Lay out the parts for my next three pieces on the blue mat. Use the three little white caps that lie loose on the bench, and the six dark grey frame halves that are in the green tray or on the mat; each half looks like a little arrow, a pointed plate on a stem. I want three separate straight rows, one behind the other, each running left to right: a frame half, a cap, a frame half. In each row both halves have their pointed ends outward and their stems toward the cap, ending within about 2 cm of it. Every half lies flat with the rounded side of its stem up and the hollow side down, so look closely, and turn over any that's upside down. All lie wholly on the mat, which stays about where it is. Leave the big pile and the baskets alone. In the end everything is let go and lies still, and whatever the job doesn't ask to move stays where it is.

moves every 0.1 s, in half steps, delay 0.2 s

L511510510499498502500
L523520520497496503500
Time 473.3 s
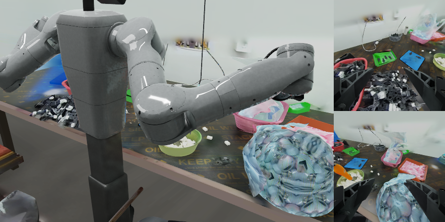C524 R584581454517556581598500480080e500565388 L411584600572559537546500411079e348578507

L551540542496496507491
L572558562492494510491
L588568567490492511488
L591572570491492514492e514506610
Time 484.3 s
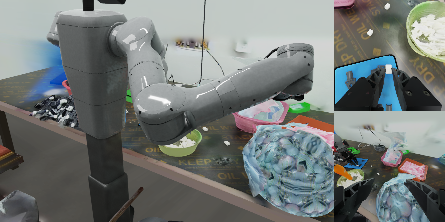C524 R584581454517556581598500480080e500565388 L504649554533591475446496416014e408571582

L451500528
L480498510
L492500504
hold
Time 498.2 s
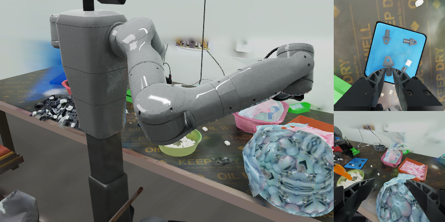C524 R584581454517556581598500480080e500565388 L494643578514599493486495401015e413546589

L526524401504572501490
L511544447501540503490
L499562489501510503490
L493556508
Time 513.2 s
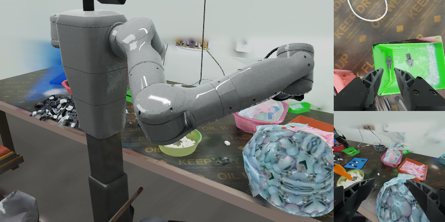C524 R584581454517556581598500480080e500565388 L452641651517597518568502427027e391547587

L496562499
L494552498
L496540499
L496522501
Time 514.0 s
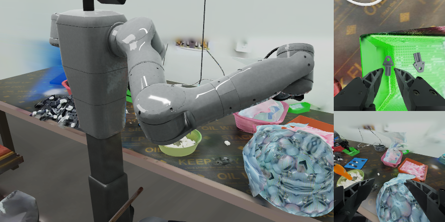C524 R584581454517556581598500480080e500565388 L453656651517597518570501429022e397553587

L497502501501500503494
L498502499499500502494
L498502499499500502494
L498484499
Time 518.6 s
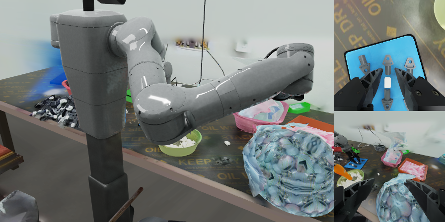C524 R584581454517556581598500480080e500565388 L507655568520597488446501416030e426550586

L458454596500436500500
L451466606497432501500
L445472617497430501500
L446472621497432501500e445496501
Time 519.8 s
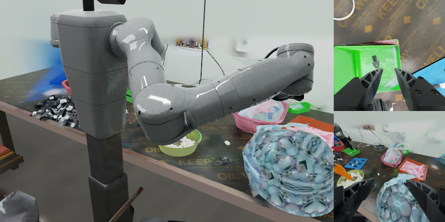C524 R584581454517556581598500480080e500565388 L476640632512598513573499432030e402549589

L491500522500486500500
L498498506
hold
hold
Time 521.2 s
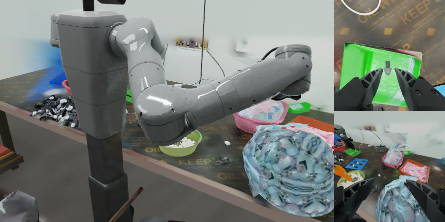C524 R583582459515555582598500482079e501566389 L472645642510598515585499447030e406552588

R454518628516480501494e521514513 L492542499
R453522630515480501491 L495520503501500503477
R453520632516478501493 L496508501499500502477
R453518632518478502491 L497484503500500500489e498480506
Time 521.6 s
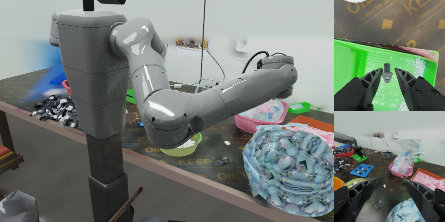C524 R575585483504545589600502494068e504570392 L472655642510598515584499446025e410556588

R453518630516478501494 L495466503500500500494e489470507
R453518630516478501491 L500424500503502499494
R455516630517480499494 L504394493503502499494
R454520628515482501492 L536408455504520470490
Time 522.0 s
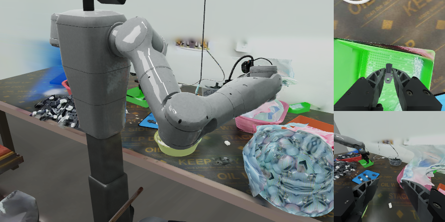C524 R567589509491534594600503509057e513573398 L471651641510599514584499446015e408553588

R448520626515482501495 L562436419506538443490
R438522606518472502491 L560460389505544439490
R430524586522464503493 L567464381504544438490
R434524540522448509492 L565466378504544438490
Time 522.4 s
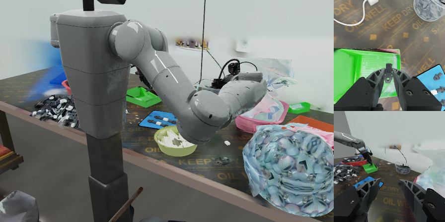C524 R556594534477523595597501523048e525576409 L480635631537592514571482432015e391548587

R439518501525434514495 L561468385504542438490e447528474
R456516494520448511494 L559470385504542438490e469536479
R456514505515462507500 L558470387503540440490
R461508515509478505500 L558470387505542441490
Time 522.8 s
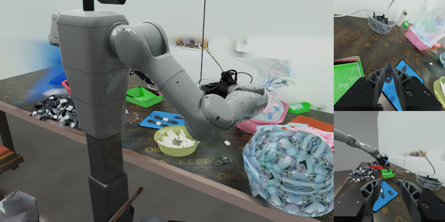C524 R541600539438504578578501562038e531585426 L497625605581559496526459412015e379552582

R471508524504494501500 L560472387505542439490
R482504515e509490497 L557478390505542441490
R492500506e515482492 L557478390504542442490e568584491
L559474391505542441490e586596482
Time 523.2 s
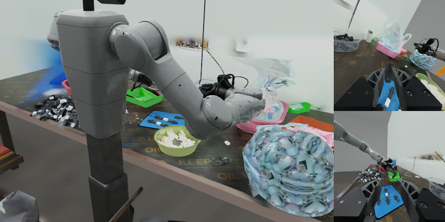C524 R535601542431500572572500569036e532588434 L508617585594523474484461409015e383560581

L561470398504538438490
L559474404505538441490
L558476407505536445490
Re511484493 L544484437504524461490
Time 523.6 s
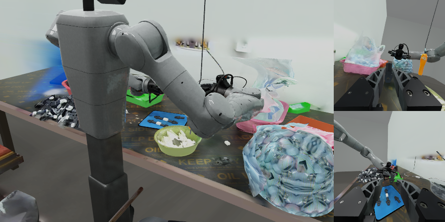C524 R534601542431500572572500569036e534585433 L522609558579479442439484423015e405578577

Re513482492 L531492462502514475490e575534457
R499504497 L514498490502506488490e535520476
L506500500
L498504506
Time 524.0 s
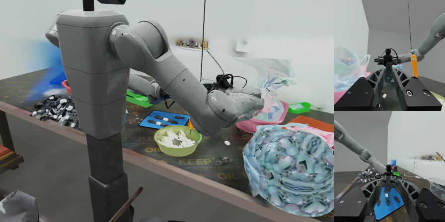C524 R534601542431500572572499569036e535584432 L528606548564466432427500432015e422586570

L497504501
L497504501
hold
hold
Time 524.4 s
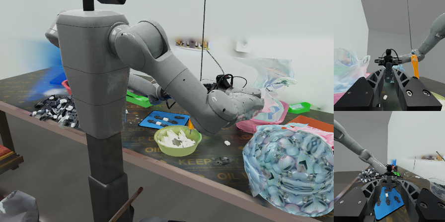C524 R534601542431500572572499569036e536584432 L528606548564465432427500431015e423587569

hold
R488506511500502494500
R476510522500502487500
R467510523500500487500
R469508524501500490500
R474506521
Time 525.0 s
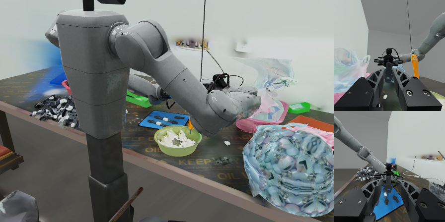C524 R532603545432504573573495568036e535584432 L528606549564465432427500431015e423587569

R477502520
R487500513500500500472
R494498504500500500472
R499500502500500500484
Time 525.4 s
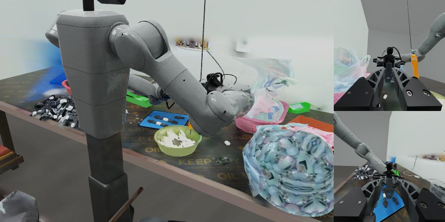C524 R527604548432506573573492568030e535585433 L528606549564465432427500431015e423587569

R499500502500500500494
R500500500500500500494
R500500500500500500494
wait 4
L501500498500500500518
L500500500500500500518
L500500500500500500513
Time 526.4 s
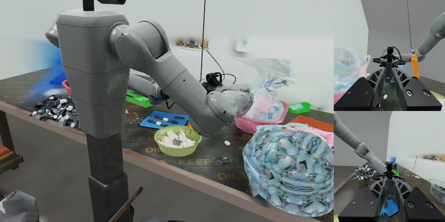C524 R527604549432506573573492568015e535585433 L528606549564465432427500431016e423587569

hold
hold
hold
hold
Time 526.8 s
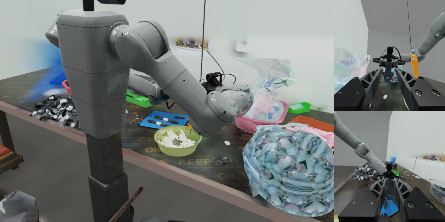C524 R527604549432506573573492568015e535584432 L528606548564466432427501431031e423586570

R513502487 L489508513
R526504473 L478516529
R539532471480498479490 L482532542513490525500
R542556476459496457490 L489542547526480549500
R540562486452492446490 L486540544535480560500
R537568491451490444490 L491538535536482562500
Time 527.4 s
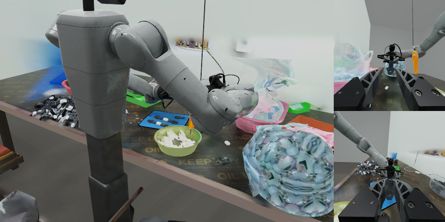C524 R532609544433520571571493570015e537582432 L526612555572479434431495427031e418584573

R534570492450488441490 L495536534538482563500e441440531
R534568492450488441490 L494538538538482563500e464452520
R533566496449490443490 L500530540537480561500
R528568499449488443490 L500532544539480561500
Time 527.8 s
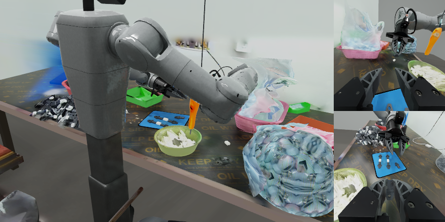C524 R540626541448570549564493577015e544575437 L523625564578533447448486415031e403569583

R523570501455488450490 L499536542538480563500
R521576501460490455490 L500540540538480563500
R511566499476494475490 L501544534534482557500e590498496
R499550504493498496490 L502552532531484552500e600506484
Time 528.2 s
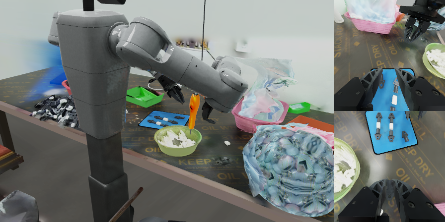C524 R547641539480597516556498583015e547573451 L522634574557578474469491405031e408562586

R505528497e504492506 L506550521516490528500
R501512496e508484501 L506544508504498506500
R508500496 L497530510
R507498498 L496514501
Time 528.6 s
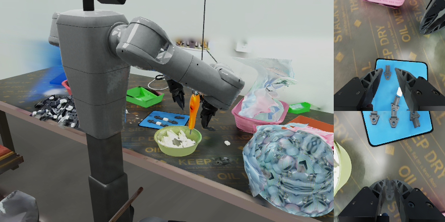C524 R547650540485598510555500584015e546574457 L522644579534594492479500402031e424563584

R503500497
hold
hold
hold
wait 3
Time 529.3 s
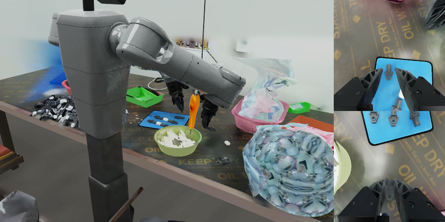C524 R547650539485598509555500583015e547573457 L522647579534594493479500402031e424564583

hold
R502518501 L500512500
R503534499 L500526500
R499540497 L499538497499502502500
R497536497 L497544497e514500496
R496520499500498500515 L496536499e513496498
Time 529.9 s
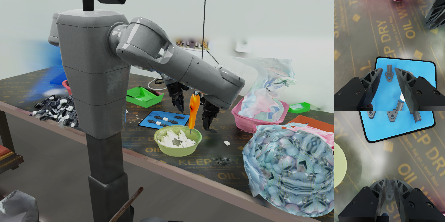C524 R548653539486598510556500583015e546573457 L522650580534594493479501402031e424565583

R496508499500498500515 L497526503
R497480501500504500511 L501512503500500500477
R497458501502508501500 L500504500500500500477
R531450468507534504500e516472438 L498486499500502500487
